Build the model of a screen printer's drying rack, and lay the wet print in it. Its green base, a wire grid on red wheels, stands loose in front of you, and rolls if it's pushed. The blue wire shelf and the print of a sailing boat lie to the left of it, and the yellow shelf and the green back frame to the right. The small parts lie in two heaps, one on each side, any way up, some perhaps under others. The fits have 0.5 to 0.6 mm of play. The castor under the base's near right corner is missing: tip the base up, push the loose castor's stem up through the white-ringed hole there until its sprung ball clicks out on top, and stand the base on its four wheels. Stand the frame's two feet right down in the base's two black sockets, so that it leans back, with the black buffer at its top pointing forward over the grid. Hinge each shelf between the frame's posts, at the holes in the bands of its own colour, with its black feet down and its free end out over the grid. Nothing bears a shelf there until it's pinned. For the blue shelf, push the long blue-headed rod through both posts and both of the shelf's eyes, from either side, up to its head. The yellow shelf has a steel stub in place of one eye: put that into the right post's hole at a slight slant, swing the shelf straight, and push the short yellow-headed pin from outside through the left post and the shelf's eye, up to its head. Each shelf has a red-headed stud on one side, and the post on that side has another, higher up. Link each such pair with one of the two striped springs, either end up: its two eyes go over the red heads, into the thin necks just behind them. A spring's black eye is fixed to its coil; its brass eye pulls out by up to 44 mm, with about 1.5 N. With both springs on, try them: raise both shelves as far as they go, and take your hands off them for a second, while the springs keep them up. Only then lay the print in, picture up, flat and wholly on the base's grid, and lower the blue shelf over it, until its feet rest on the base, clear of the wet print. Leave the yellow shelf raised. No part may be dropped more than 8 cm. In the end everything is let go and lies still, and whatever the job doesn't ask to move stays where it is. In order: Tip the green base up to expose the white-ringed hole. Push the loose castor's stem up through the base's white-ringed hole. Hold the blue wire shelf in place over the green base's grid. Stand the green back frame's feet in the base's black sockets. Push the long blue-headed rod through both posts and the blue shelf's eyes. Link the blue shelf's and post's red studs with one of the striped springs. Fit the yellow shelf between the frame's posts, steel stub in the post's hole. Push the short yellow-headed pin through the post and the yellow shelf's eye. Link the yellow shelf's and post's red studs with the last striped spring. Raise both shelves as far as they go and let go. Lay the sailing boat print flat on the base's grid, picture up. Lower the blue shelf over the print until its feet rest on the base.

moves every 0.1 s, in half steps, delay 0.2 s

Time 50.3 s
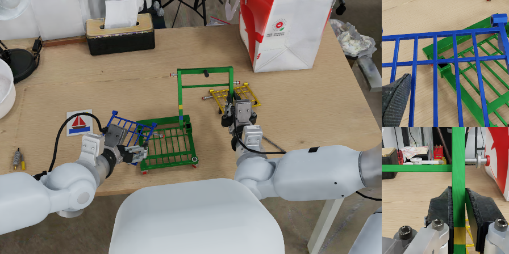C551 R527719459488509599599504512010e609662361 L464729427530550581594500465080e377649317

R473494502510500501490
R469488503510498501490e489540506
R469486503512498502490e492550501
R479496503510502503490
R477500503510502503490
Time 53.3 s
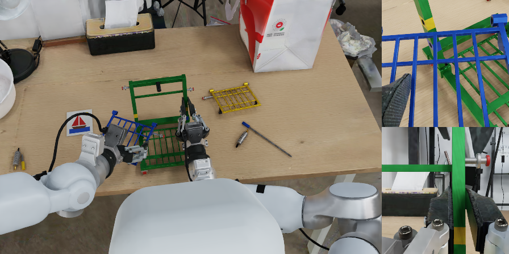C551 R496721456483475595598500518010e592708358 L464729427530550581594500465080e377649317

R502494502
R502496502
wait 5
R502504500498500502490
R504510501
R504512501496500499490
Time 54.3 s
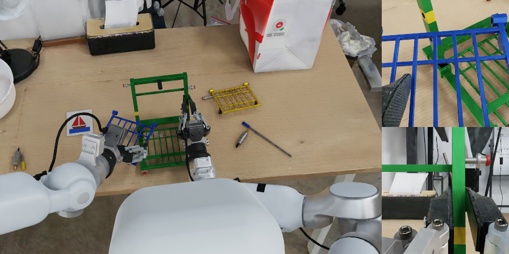C551 R497720456484474595599500517010e592708358 L464729427530550581594500465080e377649317

R502516498e502524484
R500516498e501530480
R501522496
R500524498
R496520497
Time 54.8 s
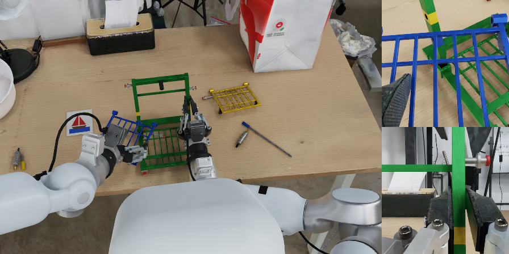C551 R498722457484476596599501517010e592711356 L464729427530550581594500465080e377649317

R496520497
R497526495e494524485
R500500500500500500490
R500500500
hold
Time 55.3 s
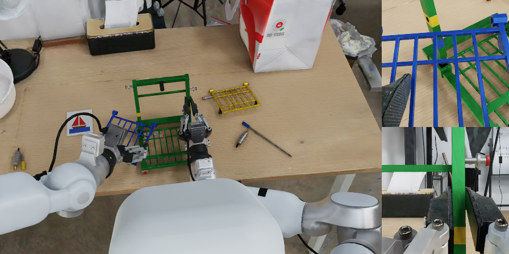C551 R498723457484474595599501517010e592713355 L464729427530550581594500465080e377649317

R498504498
R498504498
R498498498
R498494498
R498494500
R500496500
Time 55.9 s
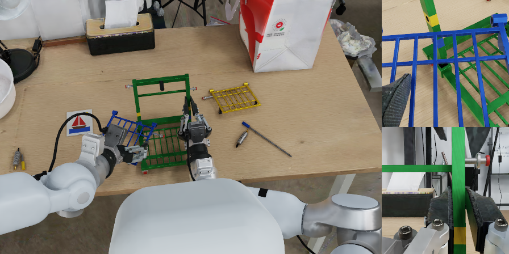C551 R498722457484475595599501517010e592714354 L464729427530550581594500465080e377649317

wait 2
R498500500
R496502497500498500490
R496508497
R496514497
R498520498
R496522497e496520487
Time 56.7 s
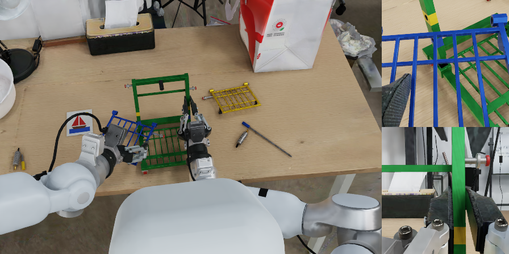C551 R498722457484474595599501517010e592714354 L464729427530550581594500465080e377649317

R498518498e496520485
R500522500
R500518500
R500516500
R498510500
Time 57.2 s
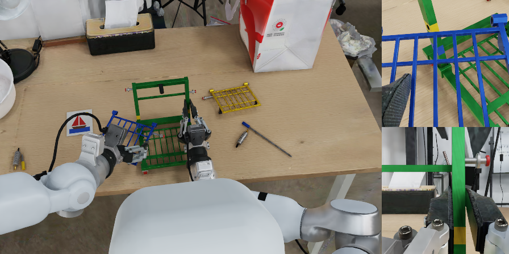C551 R497725457484475595598501517010e591717352 L464729427530550581594500465080e377649317

R498506500
R498504498
R498504498
R498506498
R498504498
R498504500
R498504500
R500504500
R501506494500500498514
R502506488500500498513
R508512473496500497511 L504502501498498500490
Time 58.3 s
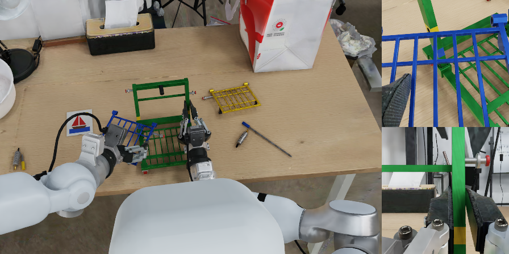C551 R497726457484474595598501517010e591717352 L464729427530550581594500465080e377649317

R514512464494500497500 L506502501496496499490
R524512463487500490500 L518506501490490500490
R531512466480500485500e559486473 L529508498486486502490
R540504476474498482500e567474474 L545508495482484501490
R541504484471498479500 L550512493478480501490
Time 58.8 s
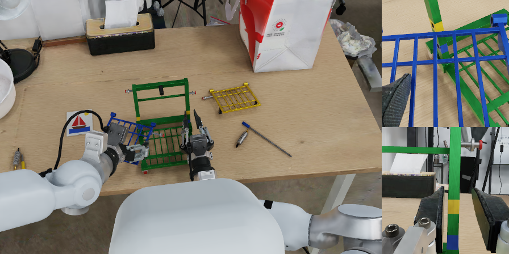C551 R500730450482482597598497517021e597716349 L464730427525554580596498472080e379648321

R544498490471498477500 L552510494478480501490
R539490496473498478500 L550510493480482501490
R538488502475496478500 L544510492482482501490e548508554
R536488503475494480500 L541510494484484502490e545510547
R537488508477494480500 L539510496484486500490
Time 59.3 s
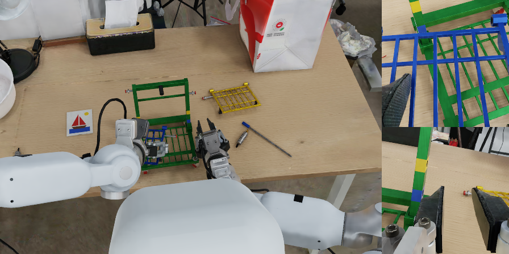C551 R509736446480514597596482523021e611707345 L473733425509569572600496491080e391645335

R535486511479494481500 L535508499486486500490
R534488513478496483500e521466495 L528506502488486500490
R532488515480496485500e518468499 L528508502488488500490
R528490514480494487500 L525508506488488500490
R530490517480494487500 L525506508488490500490
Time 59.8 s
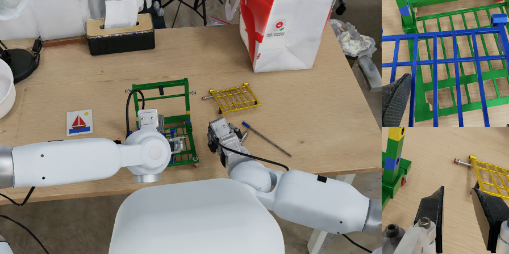C551 R517738446479540589590473533021e618696345 L480735425499578562600496506080e402647344

R533488521484496487500 L523506510490490500490e529528525
R531488521483496489500 L521506511490490500490e527534524
R528492518483496491500e506444515 L523512510488490498490
R527490522485496492500e503436519 L521508511490490499490
R529490523485494490500 L518506513492492501490
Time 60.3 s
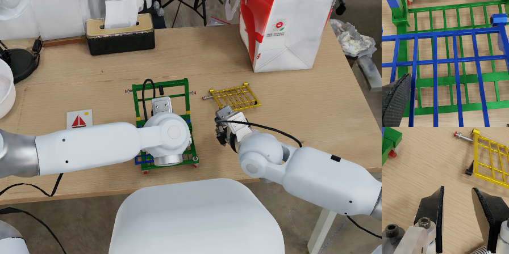C551 R522739448479559578585471545021e620688346 L484736427493584554599498516080e410650350

R529490521485496490500 L516506515492492501490e528526518
R528494518485498492500 L516506517492492499490e526532518
R526492518485496492500e490402523 L516510515490492499490
R523488520487496492500e485402522 L514508514490492499490
R525484524489496492500 L516506517492492499490
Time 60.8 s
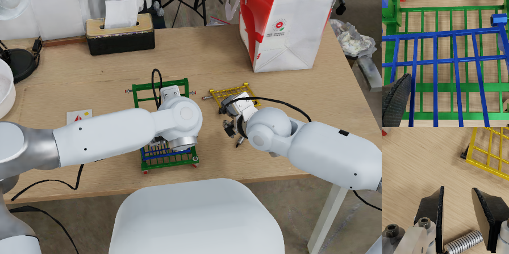C551 R527741450479572566580474554022e619673351 L487737430489588547597500524080e416654355

R523488522489496492500 L511504510496496499490e519526511
R524492518487498492500 L508504503e507526505
R522490515489498494500 L504506499
R522488517489496494500
R522494515489498494500e462428512
